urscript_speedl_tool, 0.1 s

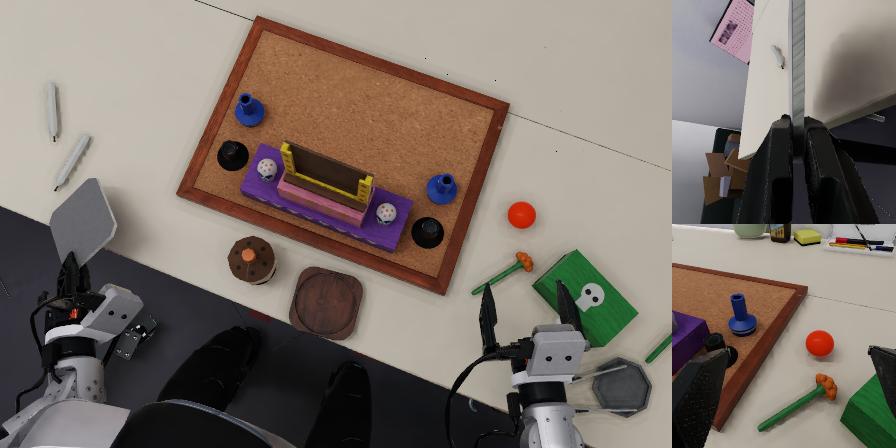R 223 730 85, -3 21 98, 100 0 4, 81. L -336 783 128, -20 27 94, 47 87 -15, 5. Camera 849, 0 97 22, 100 0 0

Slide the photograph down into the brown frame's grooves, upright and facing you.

speedl(in_tool([0.000, 0.000, 0.000, 0.00, 0.00, 0.00]), a=5) # right
rq_move(0) # right
speedl(in_tool([0.041, 0.000, -0.008, -0.50, 0.22, -0.45]), a=5) # left
rq_move(255) # left
